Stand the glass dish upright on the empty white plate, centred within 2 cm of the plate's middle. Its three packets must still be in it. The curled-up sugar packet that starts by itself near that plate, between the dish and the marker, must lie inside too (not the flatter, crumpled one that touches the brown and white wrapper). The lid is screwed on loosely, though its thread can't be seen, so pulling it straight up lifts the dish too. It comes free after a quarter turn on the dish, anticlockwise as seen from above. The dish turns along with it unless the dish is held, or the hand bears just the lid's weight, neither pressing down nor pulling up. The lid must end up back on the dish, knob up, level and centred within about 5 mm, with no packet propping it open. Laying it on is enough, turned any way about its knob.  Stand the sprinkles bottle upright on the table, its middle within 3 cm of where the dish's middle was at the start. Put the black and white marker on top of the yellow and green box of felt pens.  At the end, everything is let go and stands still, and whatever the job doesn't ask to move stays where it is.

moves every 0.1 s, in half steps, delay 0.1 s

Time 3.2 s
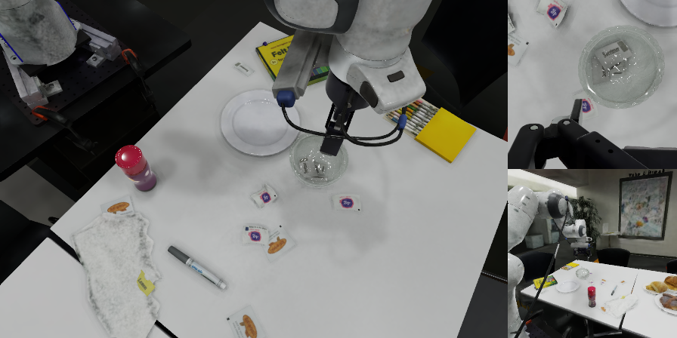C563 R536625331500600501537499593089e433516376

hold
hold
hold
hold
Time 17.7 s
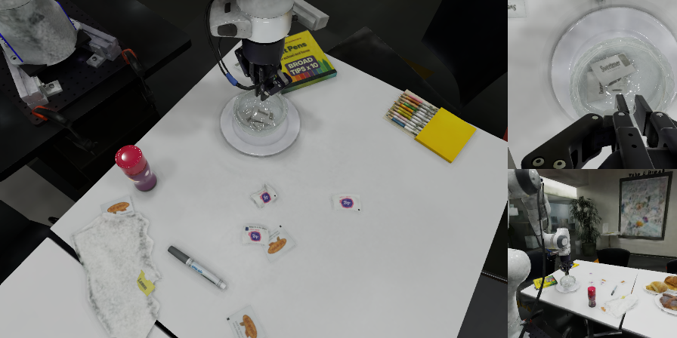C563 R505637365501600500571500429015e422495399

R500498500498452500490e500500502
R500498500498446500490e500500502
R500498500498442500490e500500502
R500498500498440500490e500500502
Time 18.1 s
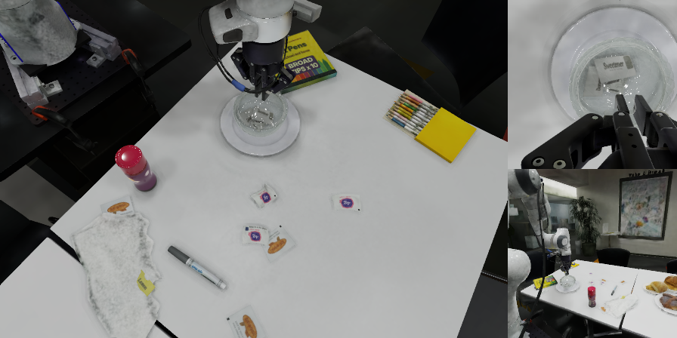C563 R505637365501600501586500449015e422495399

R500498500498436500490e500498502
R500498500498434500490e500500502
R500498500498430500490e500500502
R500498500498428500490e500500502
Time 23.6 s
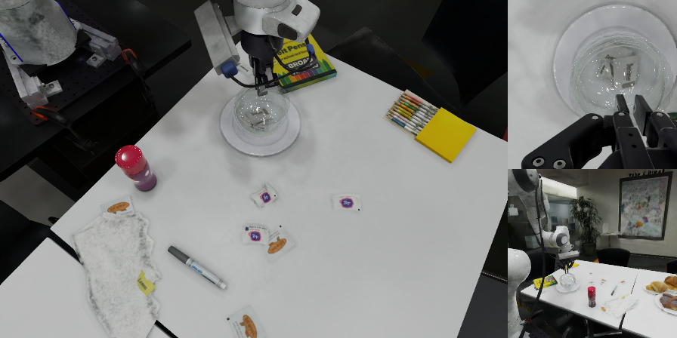C563 R504632365501600501473499596015e419493400

R487488504500500508490
R487494504500500508490
R487496504500500508490
R487496502500500508490
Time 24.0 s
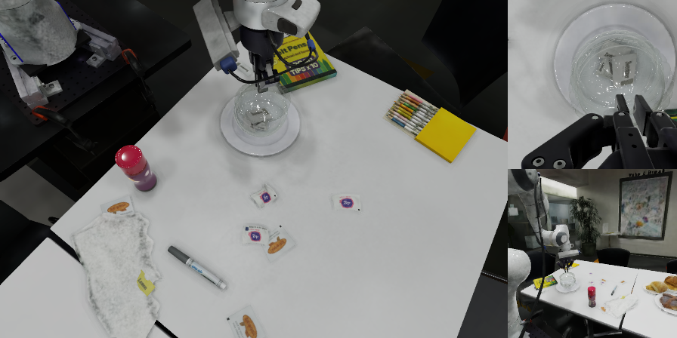C563 R504631365502600501473499596015e418492400

R487496502500500508490
R492496500
R498496500
R502496498
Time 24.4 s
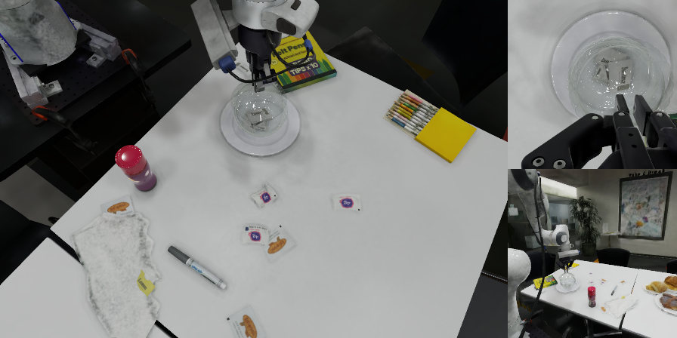C563 R502631366499600501472498596015e417492400

R504498499
R504500499
R504502499
hold
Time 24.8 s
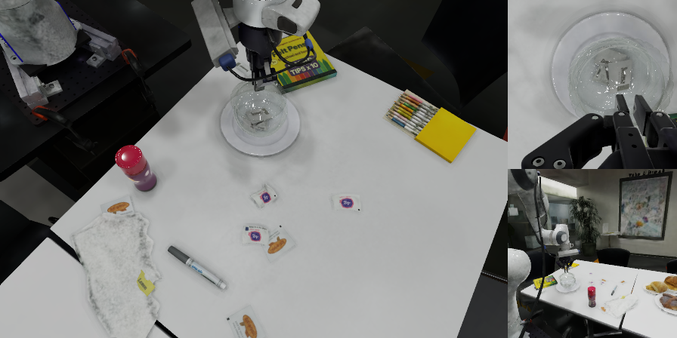C563 R502630366498600501473498596015e417492400

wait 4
R510502492500504500490
R518502483500506500490
R541500459500514500490
R559500436500520500490
R584502413500528500490
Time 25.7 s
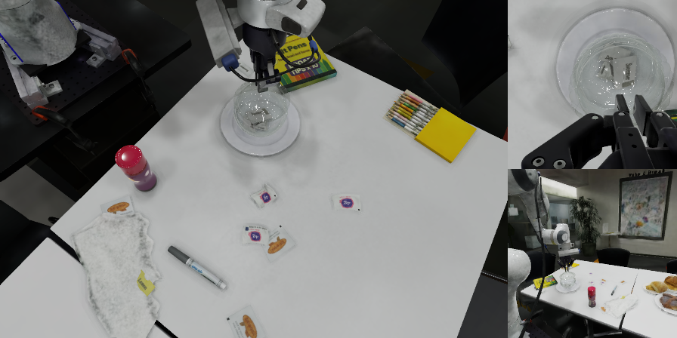C563 R505629363498600501477499597015e419493400

R602506398500534498490
R613516390502538498490
R620524389504538499490
R616538398504536499490
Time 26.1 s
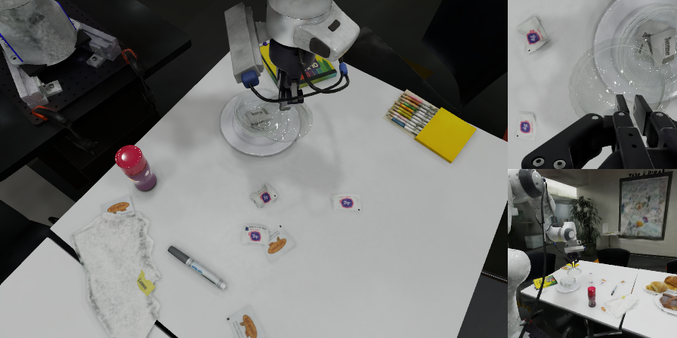C563 R517627349499600499492501600015e427500396

R610550406504534499490
R589570430504526499490
R571586451504518499490
R548596473505510497490
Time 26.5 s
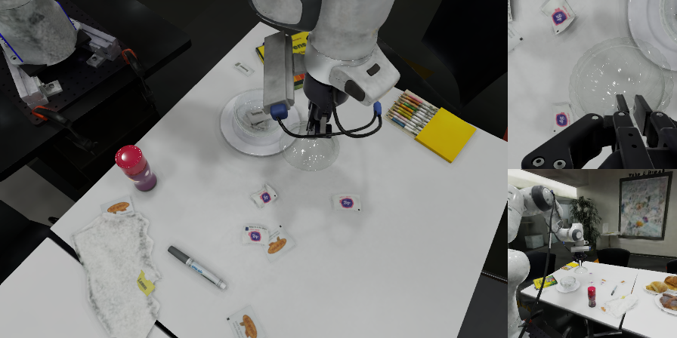C563 R529633336498600499508501600015e437513390

R533598488505506497490
R524578494505504497490
R523560496504504493490
R525538495504504491490
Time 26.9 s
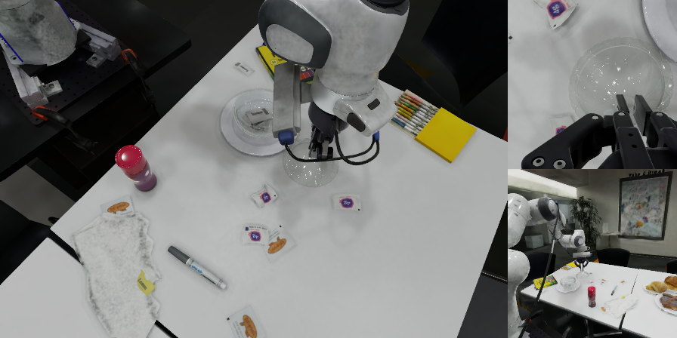C563 R531645334495600500510501600015e443523388

R524524494504504491490
R521514496504504491490
R521510496504502491490
R519508498504502491490
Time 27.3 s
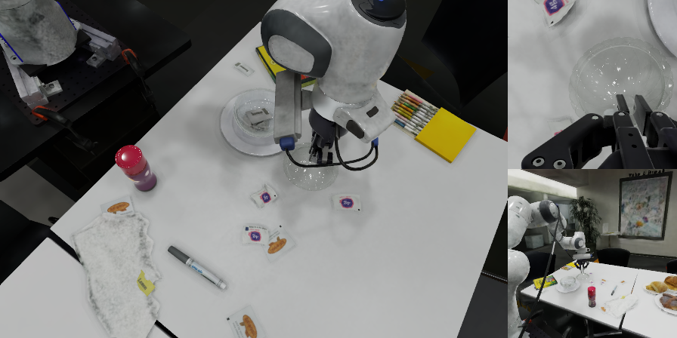C563 R532648334495600500510501599015e444525387

R516510499504502491490
R516510499504502491490
R513510498504502493490
R509508498
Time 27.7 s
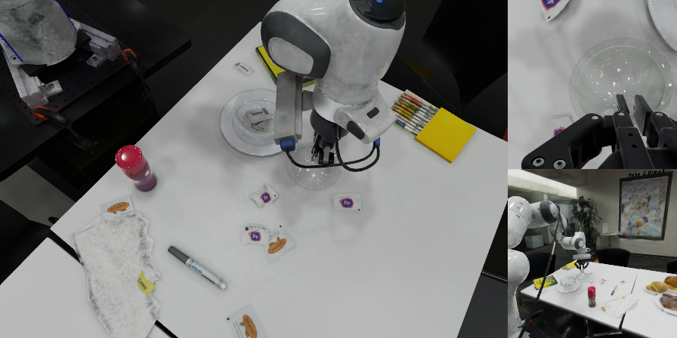C563 R533649334497600501512500599015e444526387

R505504497
hold
hold
hold
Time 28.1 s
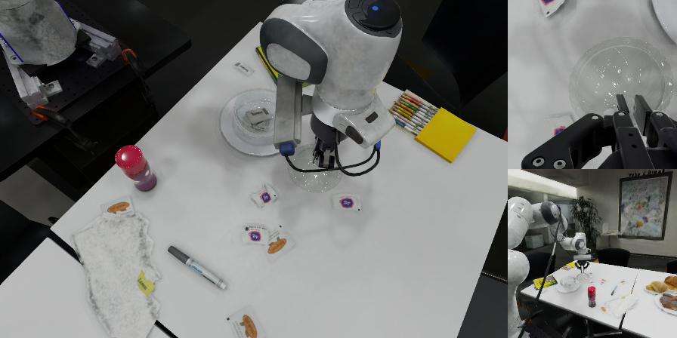C563 R534650333499600502512498599015e444527386

R500498502500498500530
R500498502500500500530
R498500502500500500529
R496500501500500502520
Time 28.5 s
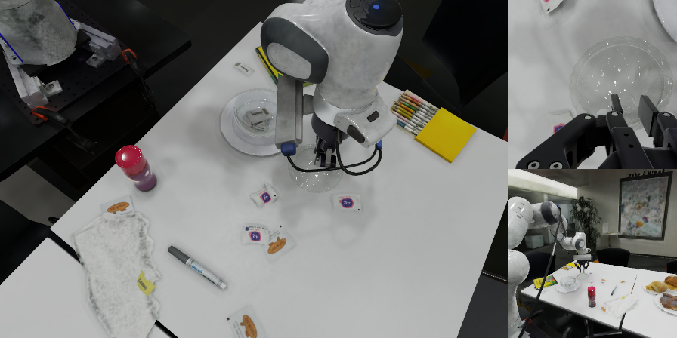C563 R534649333499600502511498599029e444527386

R496502501500500502511
R496502501
R496502501
R496502501
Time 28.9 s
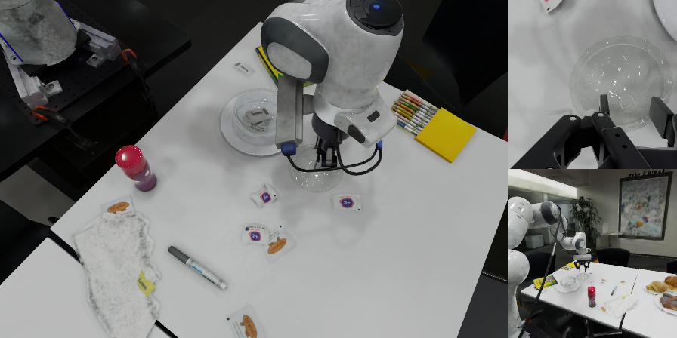C563 R534650334499600502511498599045e444527386

R496502501
R496502501
R496502501
R496500501
R496500501
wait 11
R500484500
R500470500
R491446496500494500500
R482424490500488500500
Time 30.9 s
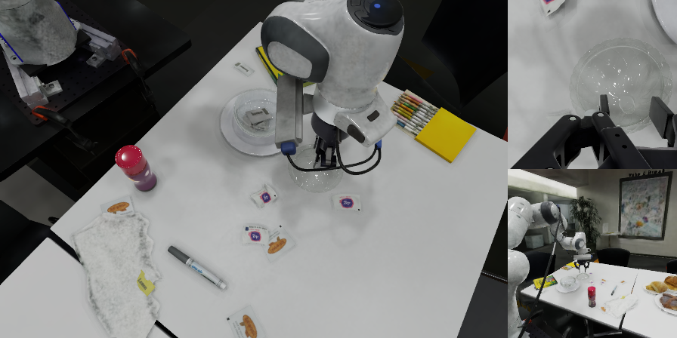C563 R534649333499600501511499599045e444526386

R446434473500464500507
R411454456502442498507
R379482441502424498517
R364498433504414499512
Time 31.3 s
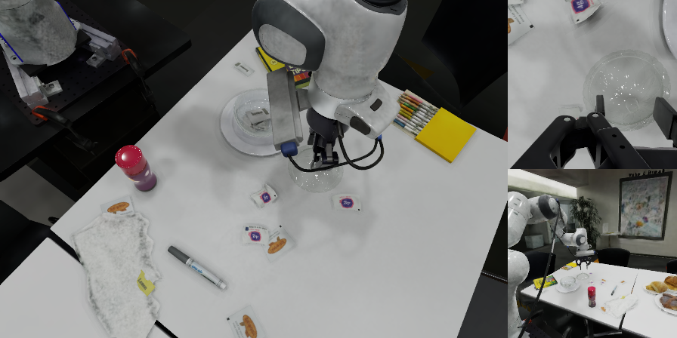C563 R527641329497600500493500600053e440520385

R372512436503414495509
R386520445504418493500
R429530470502442492500
R465540491500464492500
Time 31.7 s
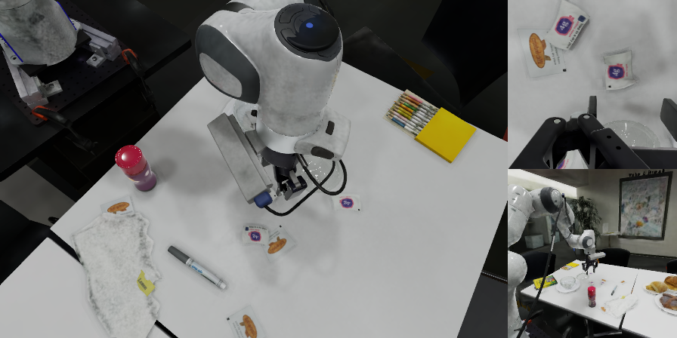C563 R508644317495600501455497589064e433513379

R497528505500480492500
R512516511500488492500
R518506503498492491500
R517502495498494491500
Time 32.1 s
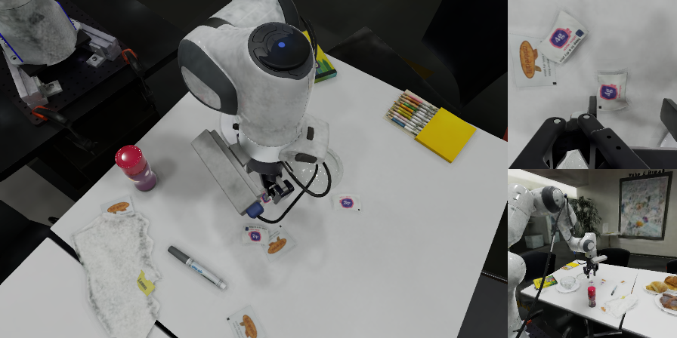C563 R503648318495600502447496584064e431513377

R514502493497496493500
R514502493497496493500
R509502494499498494500
R507502495
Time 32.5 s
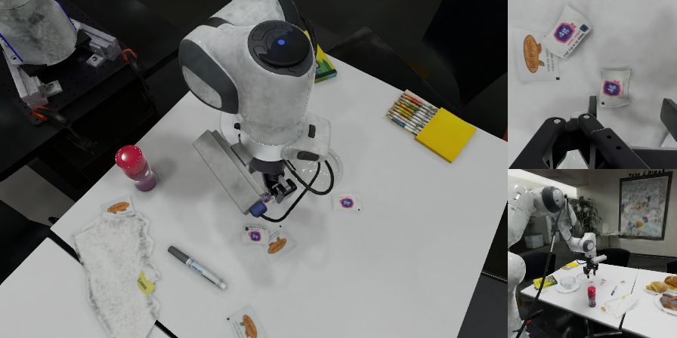C563 R505648317497600501445498584064e431513377

R503502496
hold
hold
hold
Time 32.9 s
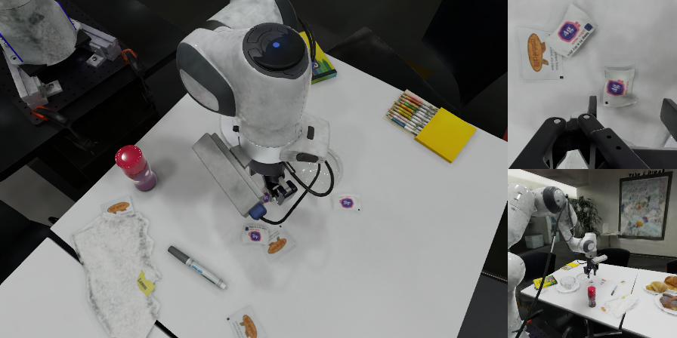C563 R505648317499600501445498583064e431513376

hold
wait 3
R500514498
R499528494
R500544492
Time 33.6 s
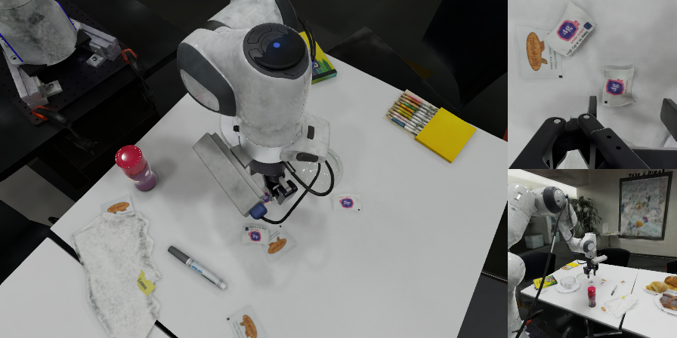C563 R505648317498600501445498583064e431513376

R502550490
R504548489
R508540489
R512530490
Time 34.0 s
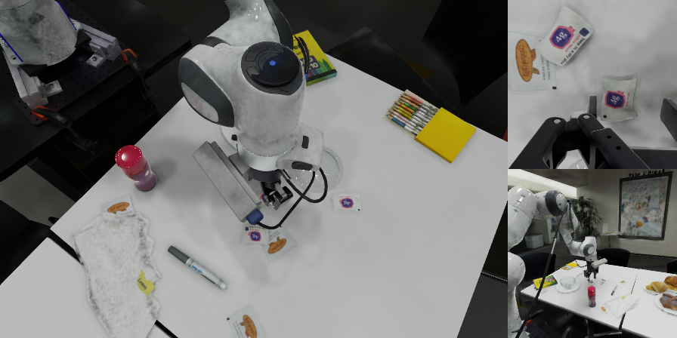C563 R504655317498600501445498583064e433516375

R514524493
R513520494
R513514494
R511516494
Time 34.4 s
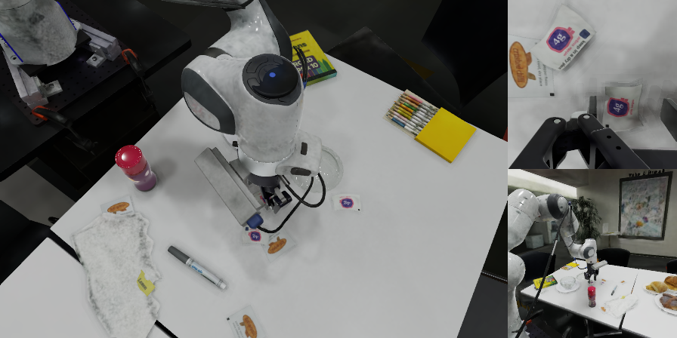C563 R504659316497600500445498583064e434519374

R511516494
R511516494
R511512494
R511506494
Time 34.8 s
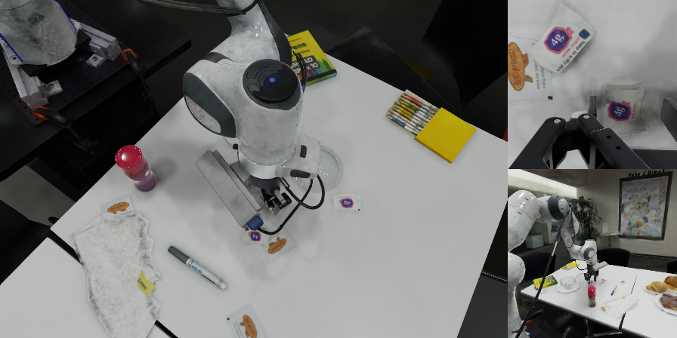C563 R504661316497600500445498583064e435520373

R511502494
R511500494
R509500496
R506502499
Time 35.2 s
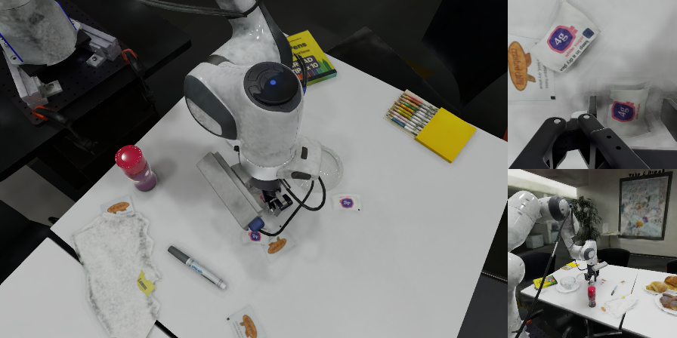C563 R504661316498600500445499583064e435521373

hold
hold
hold
hold
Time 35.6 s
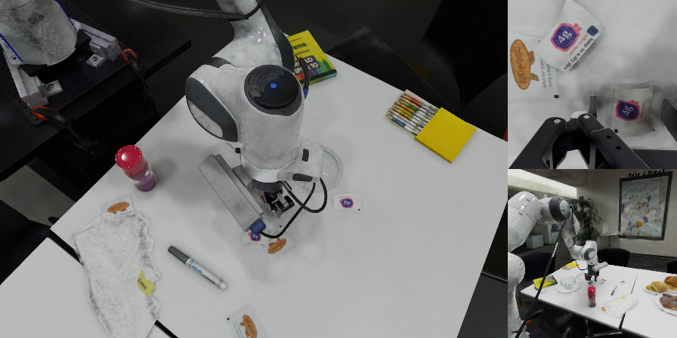C563 R505662315499600501445499583064e435522373

hold
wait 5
R498498502500500502460
R498498502500500502460
R498498502500500502460
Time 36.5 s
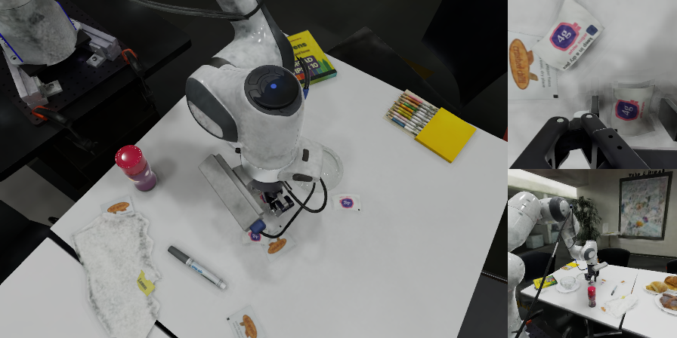C563 R505662316499600501445499583056e435522373

R498498500500500500460
R498498500500500500460
R498498500500500500463
R498498500500500500464
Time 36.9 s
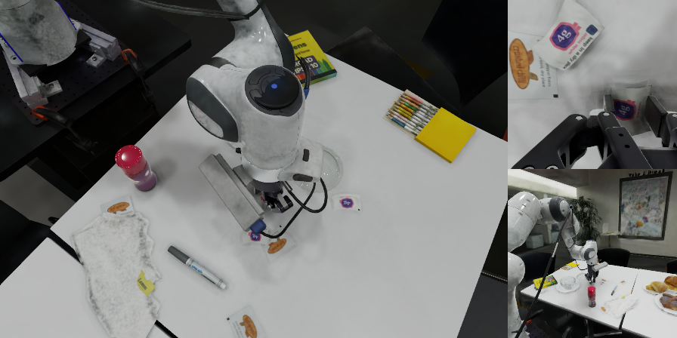C563 R505662316499600501445498583037e435522373

R498498500500500500464
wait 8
R498488508
R499476514
R498444532
R496418550
R494396570500502502490
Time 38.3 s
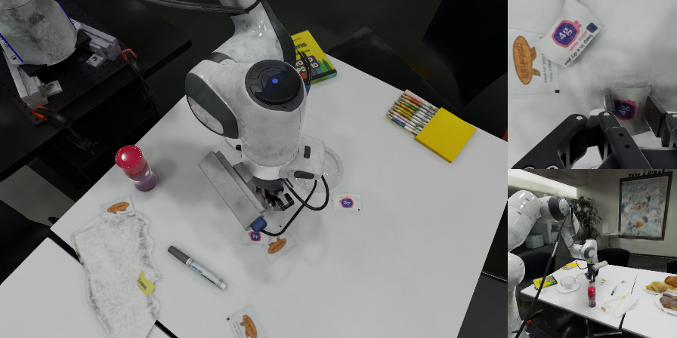C563 R506659316499600501445498583036e434519374

R490386582498506502490
R486400601498522502490
R480422614498536502490
R476454632497556504490
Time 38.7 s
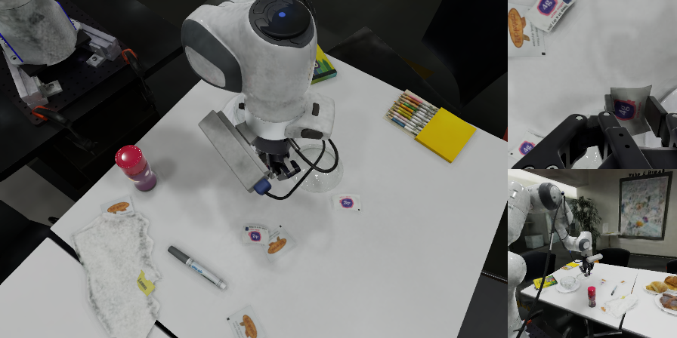C563 R508644327500600502448498585036e430509382

R476478644497570504490
R478492651498580502490
R484500652496584499490
R489512626495574497490
